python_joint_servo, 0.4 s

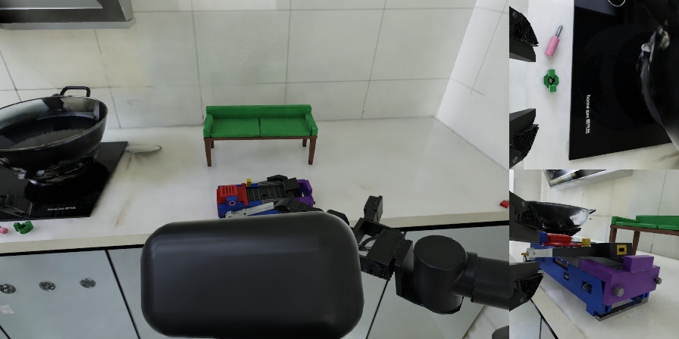R joints -64 -76 85 -131 -153 -13 3, 495 -88 57, 70 69 -17, -2 -22 -98, 23. L joints -109 75 -82 -75 100 80 13, 515 532 78, 50 2 -86, 4 -100 0, 56. Camera -67 20 562, 83 -7 -55, -8 -100 0
right.servo_j([-1.118, -1.318, 1.478, -2.286, -2.662, -0.234, 0.047])
right.gripper.move(0.023)
left.servo_j([-1.894, 1.312, -1.430, -1.316, 1.746, 1.398, 0.225])
left.gripper.move(0.056)

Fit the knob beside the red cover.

right.gripper.move(0.024)
left.servo_j([-1.978, 1.311, -1.573, -1.301, 1.750, 1.345, 0.198])
